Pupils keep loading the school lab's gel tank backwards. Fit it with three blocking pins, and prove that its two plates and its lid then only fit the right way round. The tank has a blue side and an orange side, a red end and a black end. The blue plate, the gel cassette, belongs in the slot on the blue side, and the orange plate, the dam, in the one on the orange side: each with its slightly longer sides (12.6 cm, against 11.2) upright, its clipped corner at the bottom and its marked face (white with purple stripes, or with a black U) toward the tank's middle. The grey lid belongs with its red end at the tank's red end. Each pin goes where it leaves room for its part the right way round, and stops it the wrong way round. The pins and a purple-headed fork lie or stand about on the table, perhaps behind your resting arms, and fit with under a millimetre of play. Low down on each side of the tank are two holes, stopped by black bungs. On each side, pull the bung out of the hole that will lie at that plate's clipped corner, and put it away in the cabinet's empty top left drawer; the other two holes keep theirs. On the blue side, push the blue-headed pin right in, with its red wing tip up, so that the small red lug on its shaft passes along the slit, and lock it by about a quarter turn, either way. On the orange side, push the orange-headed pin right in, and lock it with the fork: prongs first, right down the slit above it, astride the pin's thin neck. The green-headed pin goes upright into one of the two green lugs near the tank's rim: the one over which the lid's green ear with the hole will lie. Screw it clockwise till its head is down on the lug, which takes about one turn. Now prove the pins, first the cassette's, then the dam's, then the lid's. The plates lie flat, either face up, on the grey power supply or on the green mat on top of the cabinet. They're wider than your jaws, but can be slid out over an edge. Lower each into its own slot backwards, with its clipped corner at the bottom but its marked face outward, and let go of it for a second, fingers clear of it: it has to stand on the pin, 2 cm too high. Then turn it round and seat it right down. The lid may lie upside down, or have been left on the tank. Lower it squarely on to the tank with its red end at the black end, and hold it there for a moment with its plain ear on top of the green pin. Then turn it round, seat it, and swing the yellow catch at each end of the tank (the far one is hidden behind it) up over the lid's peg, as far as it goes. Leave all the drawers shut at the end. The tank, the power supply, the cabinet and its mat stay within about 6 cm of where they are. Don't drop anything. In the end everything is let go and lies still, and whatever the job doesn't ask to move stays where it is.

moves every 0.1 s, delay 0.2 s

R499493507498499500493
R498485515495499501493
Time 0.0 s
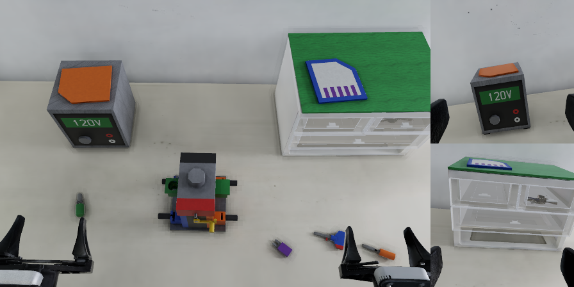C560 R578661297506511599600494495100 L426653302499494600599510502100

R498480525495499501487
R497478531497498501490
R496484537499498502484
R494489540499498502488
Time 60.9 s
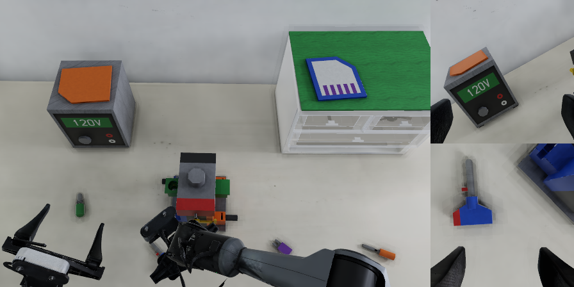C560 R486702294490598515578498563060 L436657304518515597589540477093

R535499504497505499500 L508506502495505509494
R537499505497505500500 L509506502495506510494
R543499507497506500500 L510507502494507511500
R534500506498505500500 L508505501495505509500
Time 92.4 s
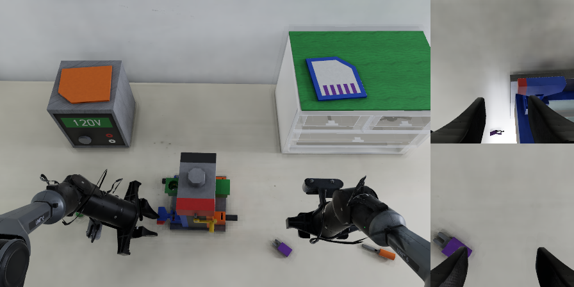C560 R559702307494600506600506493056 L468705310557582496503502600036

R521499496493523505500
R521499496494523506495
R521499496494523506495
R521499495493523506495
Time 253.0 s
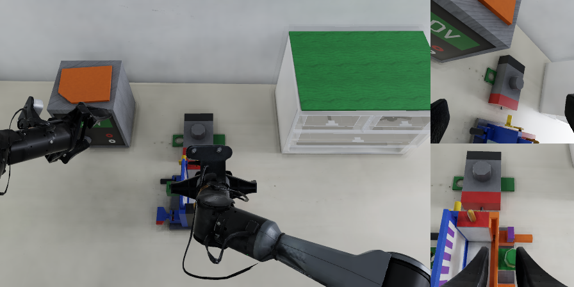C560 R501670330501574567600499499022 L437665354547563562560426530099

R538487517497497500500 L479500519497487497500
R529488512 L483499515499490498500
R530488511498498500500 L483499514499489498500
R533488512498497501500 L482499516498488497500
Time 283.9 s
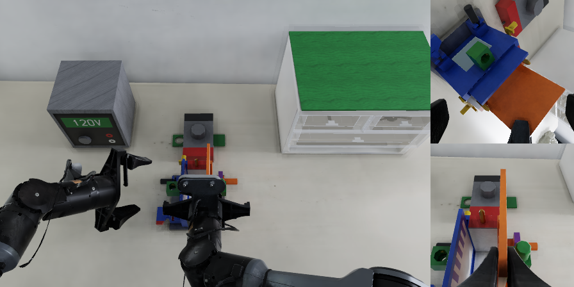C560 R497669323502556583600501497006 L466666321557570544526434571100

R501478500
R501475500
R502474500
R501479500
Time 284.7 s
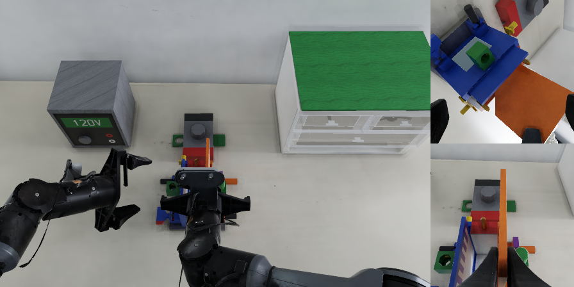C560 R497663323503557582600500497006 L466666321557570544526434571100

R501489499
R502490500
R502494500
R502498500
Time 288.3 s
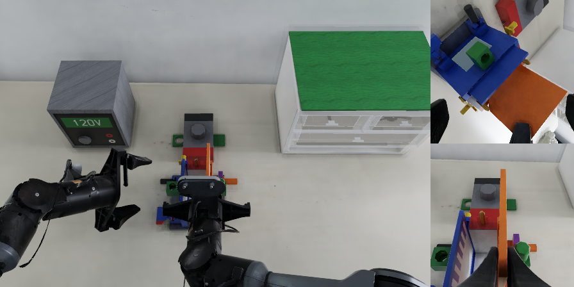C560 R497668322502554584600500497006 L466666321557570544526434571100

R501513502
R500514502
R500500500500500500495
hold
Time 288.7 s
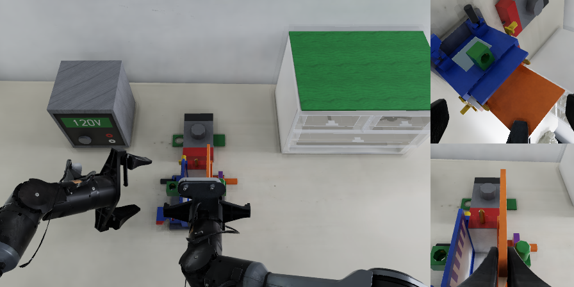C560 R497669322502553585600500498006 L466666321557570544526434571100

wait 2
R501499501
R501499502498501501495
R501499502
R501499502
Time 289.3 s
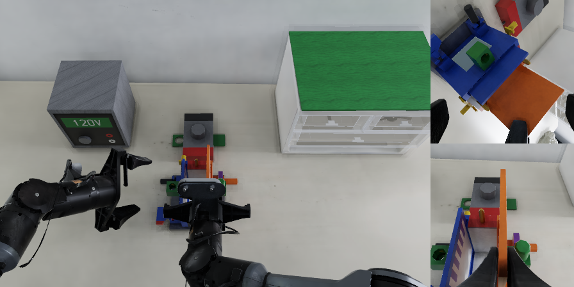C560 R497669322502554584600500498006 L466666321557570544526434571100

R501502501
R501505501
R501506501
R501509501
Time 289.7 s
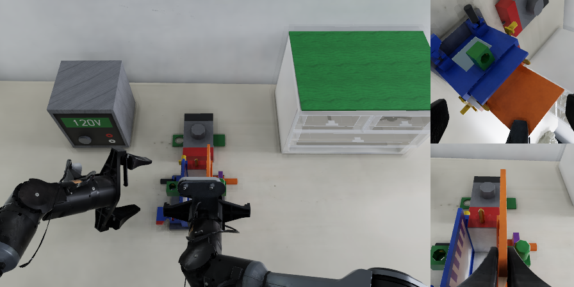C560 R497669322502554584600500497006 L466666321557570544526434571100

R501512501
R501512501
R500514501
R500515501
R500514501
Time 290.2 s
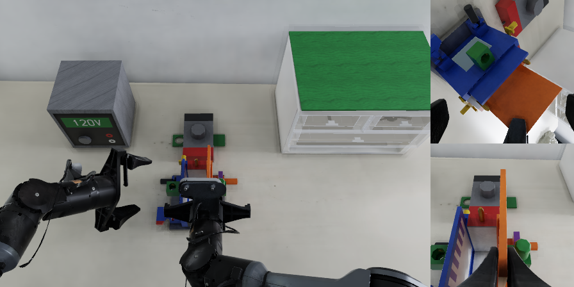C560 R497671322502554584600501497006 L466666321557570544526434571100

R500515501
R501516500
R500515500
R500516501
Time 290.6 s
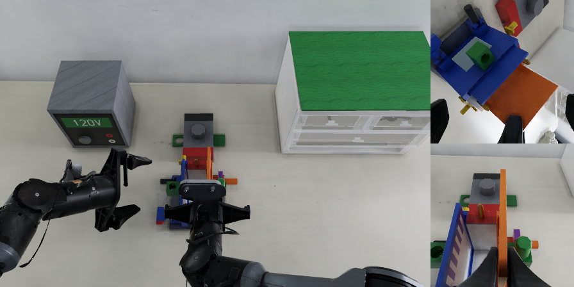C560 R497673322502554584600501497006 L466666321557570544526434571100

R500516501
R501515500
R500500500500500500495
R500500500
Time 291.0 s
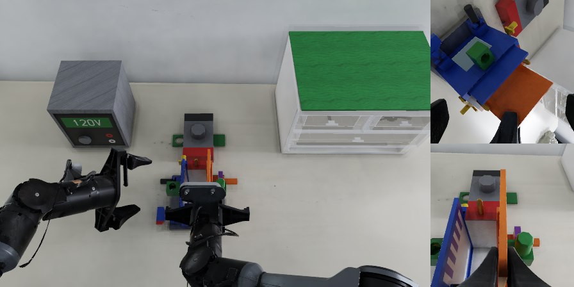C560 R497675322502554584600500497006 L466666321557570544526434571100

hold
hold
R500499500
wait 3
R500502500
R500505500
R500505500
R500507500
R500510500
R500510500
R500513500
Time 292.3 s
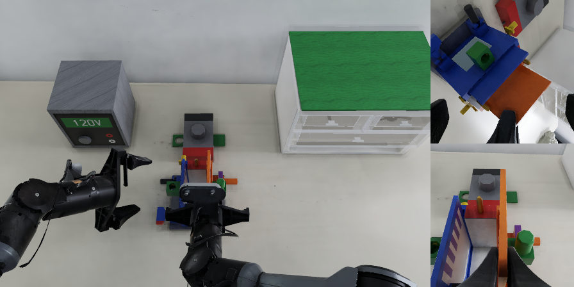C560 R497676322502554584600500497006 L466666321557570544526434571100

R500515500
R500514500
R500515500
R500515500
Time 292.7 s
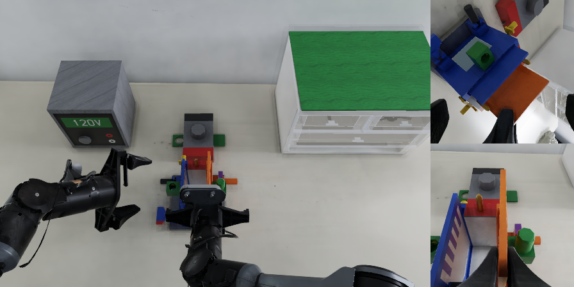C560 R497677322502554584600500497006 L466666321557570544526434571100

R500514501
R500513500
R500513500
R500513500
R500513500
R500513500
R500512500
R500511500
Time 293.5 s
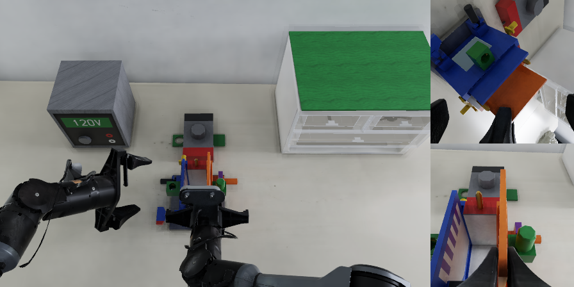C560 R497678322502554584600500497006 L466666321557570544526434571100

R500500500
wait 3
R499500500
R499498499
R499498499
R499498499
R499498499
R499498499
R499501499
R499504499
R499506499
R499509499
R499511499
R499512499
R499512499
R499512499
R499512499
R499512499
R499510499
R499507499
R500503499
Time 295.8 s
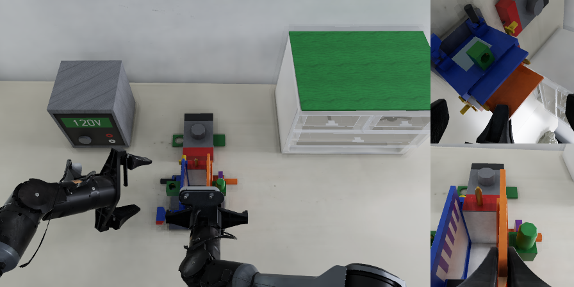C560 R497681322503554584600499497006 L466666321557570544526434571100

hold
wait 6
R500501499500500500518
R500501499500500500518
R500500500500500500513
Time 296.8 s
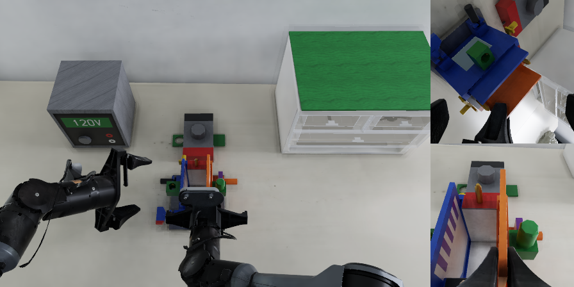C560 R497681322503555584600499497008 L466666321557570544526434571100

R504495502
R504493502
R503494501
R503494501
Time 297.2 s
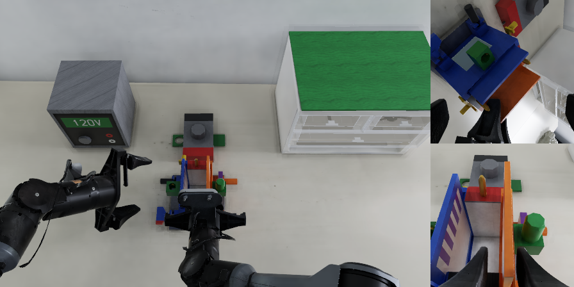C560 R496683322502556583600500498023 L466666321557570544526434571100

R502491495
R500488488500500498500
R500487484500500498513
R499488482499499498513
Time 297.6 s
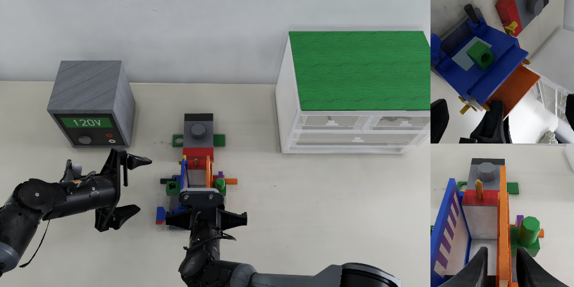C560 R497681321503555583600500496023 L466666321557570544526434571100

R498491488500499498507
R498494494
R499497498
R498497499
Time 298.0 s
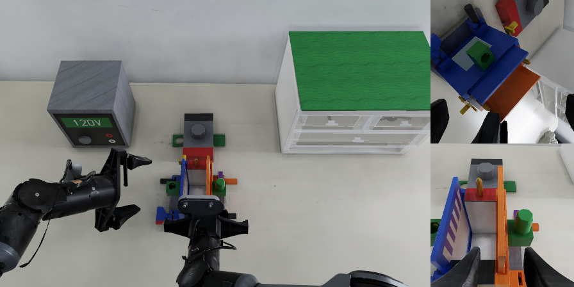C560 R497679317504555583600499496036 L466666321557570544526434571100

R498498499
R498497499
R498498499
R498498499
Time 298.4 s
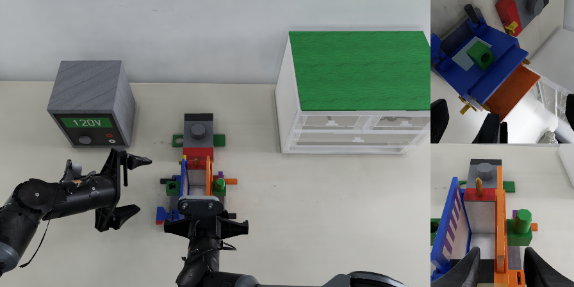C560 R497678317504555583600498496036 L466666321557570544526434571100

hold
hold
hold
hold
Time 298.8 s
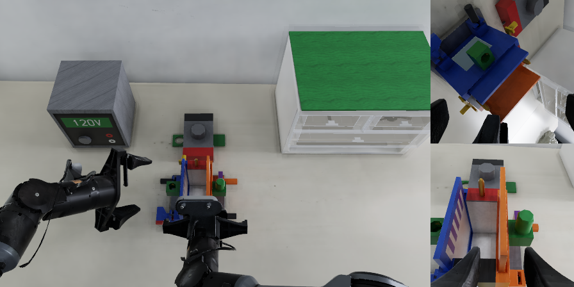C560 R496678317504555583600498497036 L466666321557570544526434571100

R501503505500500501488
R502505510500500501488
R501507511500500501493
R501507511
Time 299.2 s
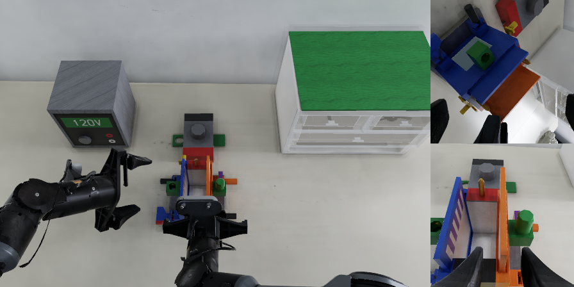C560 R496678317504555583600498497025 L466666321557570544526434571100

R501509510
R500511509
R500512509
R500513510
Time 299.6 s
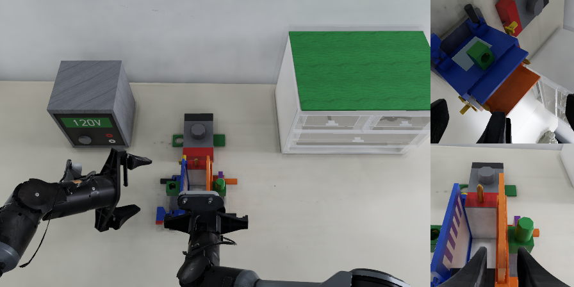C560 R497678319503555584600499497024 L466666321557570544526434571100

R500512509
R500510506
R500508504
R500507503
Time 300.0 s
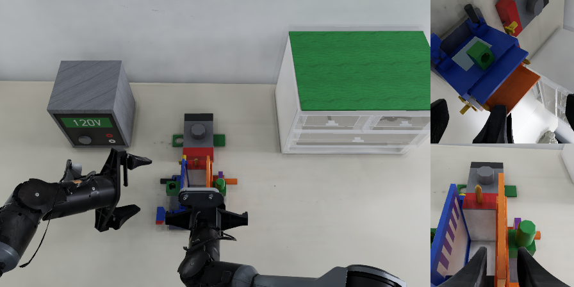C560 R497680322503555584600499497024 L466666321557570544526434571100

R500507502
R500506502
R501504501
R501503500
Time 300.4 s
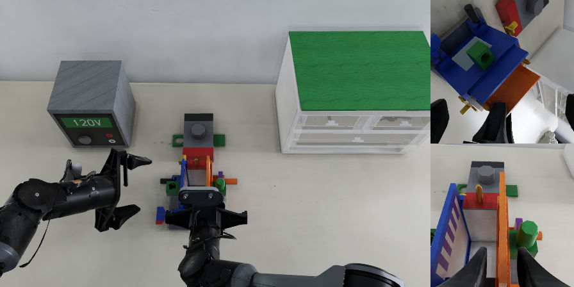C560 R497681322503555583600499497024 L466666321557570544526434571100

hold
R500500500500500500476
R500500500500500500476
R500500500500500500490
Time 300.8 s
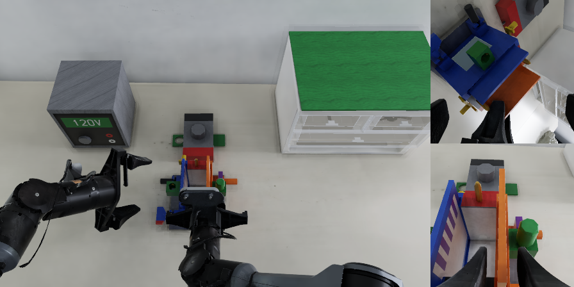C560 R497682322503555583600499497010 L466666321557570544526434571100

R500500500500500500495
R500500500500500500495
R500500500500500500495
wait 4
R501495500 L502492497506502504500
R501490501498500500495 L505484493512505508500
R501486501 L506478490518507510491
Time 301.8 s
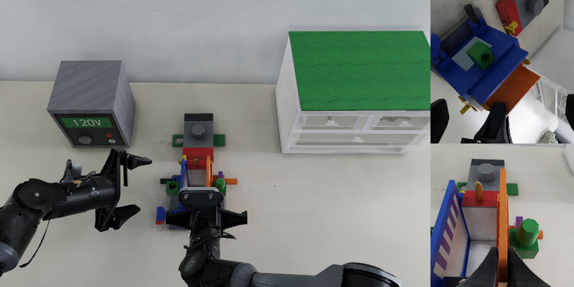C560 R497682322503555583600499497006 L466666321557570544527434570100

R501481501498501501495 L504476490521507512491
R501474501 L503476490521507512491
R502468500 L502477490521507513495
R502464500 L501478489521507512492
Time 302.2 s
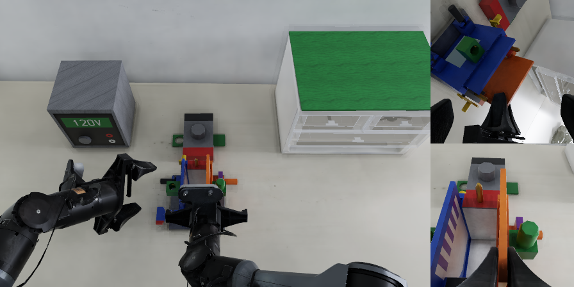C560 R497679323503558582600498498006 L469660316554566552541426553089

R502463500 L500478490522507512494
R502463500 L499478490522508512493
R502463500 L498477490522508512495
R502463500 L498477490522508511492
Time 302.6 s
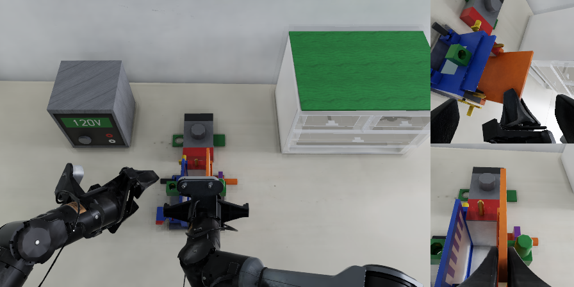C560 R497671323503558582600499497006 L470654312551561560556423531080

R503463499500500501495 L499478491523508512494
R509458497499495499495 L500480492522508511492
R514454496498491498495 L500482493522508511494
R513462497499492498495 L500486496516505507500
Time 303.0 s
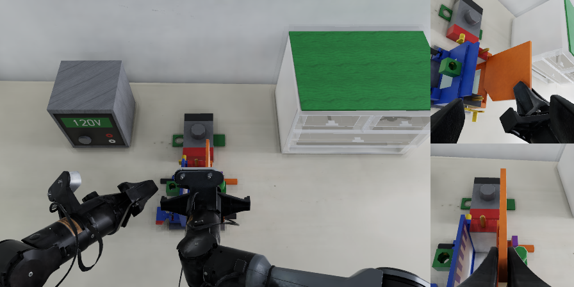C560 R497661322502558581600498499006 L470649308551554567568427507070

R512466500499488496495 L501487496517506507494
R510469501498483493495 L502487495519507508494
R508471501498478491495 L504487494521509510492
R505473501498476491495 L504485494522509511494
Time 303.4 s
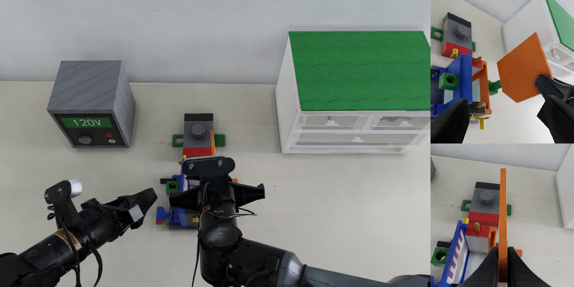C560 R503651322497561579599491510006 L470647306552547571574434489062

R503476499499475491495 L505485495523509510491
R502478499500475491495 L505485496522509510494
R501480498501475492495 L507486496522510510491
R501481497502475492495 L507486495522510510493
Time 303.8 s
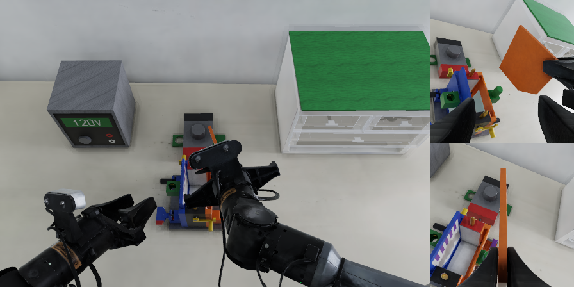C560 R505647323488565575593481532006 L471644304554539574579447470052

R501482496503475492495 L508486495523510511491
R501484496504475492495 L509486495523510511494
R501485495504475492495 L510486496523510511491
R501486495505475493495 L512487496523510511493
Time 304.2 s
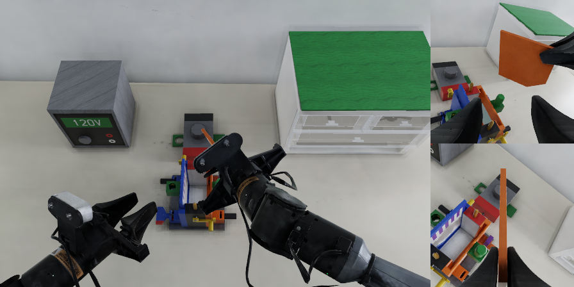C560 R507643323476569568577470557006 L472642304558530576581468450039

R501487494505475493495 L513487496523510511500
R501487494506475494495 L514488496523510511500
R501489493507475494495 L514490496522510512500
R502489493508475495495 L514492497521510512500
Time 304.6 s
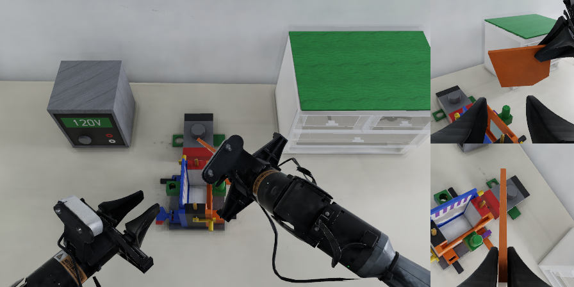C560 R509643321467572561555462574006 L475640304563520575578492437033

R502490492508476495495 L514496499521509513500
R501490492508476496495 L515499500520509514500
R501491492509476496495 L515503500519509515500
R501492492510476496495 L514504500519510515500
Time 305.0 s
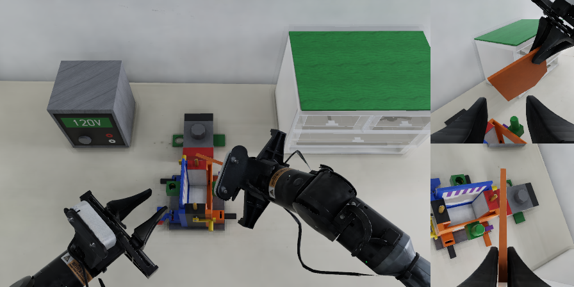C560 R511644319459574554529455584006 L479639304568514572570518431033

R500494491510476497495 L514507501517511515500
R499494491510476498495 L514509502516511515500
R497495490510477499495 L516515502513513515500
R495495490509480500495 L515518502509512514500
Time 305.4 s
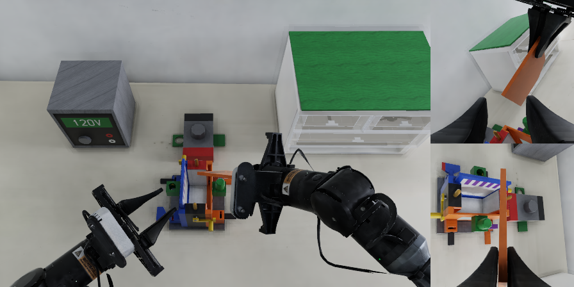C560 R512646316452575545502449586006 L482642306572514568557544431033

R494494491508483500495 L513517501506511512500
R493494492507487502495 L511515499503509509500
R492493492506490502495 L510512497501507506500
R492493492505492503495 L508508496500505504500
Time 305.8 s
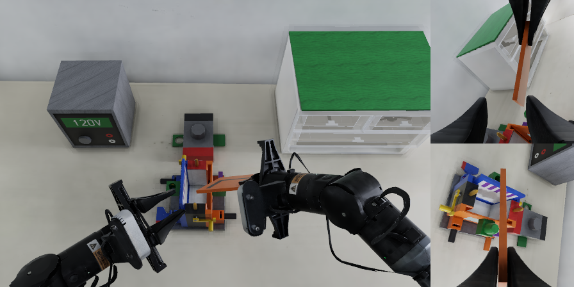C560 R511648312445574539482444581006 L486648307576521561541557429033

R492492494505494504495 L507506496500504504500
R492491494504494504495 L507506496501504504500
R491490495505494504495 L506507497500504503500
R491490495505494504495 L506506498500503503500
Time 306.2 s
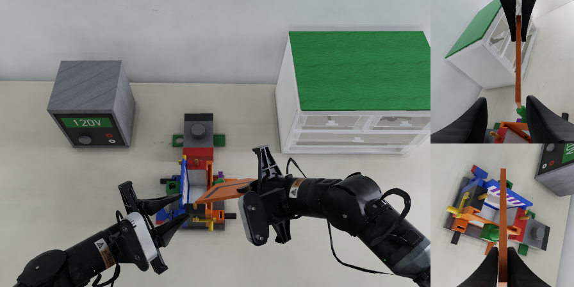C560 R511650310443574536475443579006 L487652306577525558535559428033

R492490496504495504495 L505504497500503502500
R493489498504497504495 L504502497501503502500
R494488499503499504495 L503500498
R494488500503500504495 L503499498
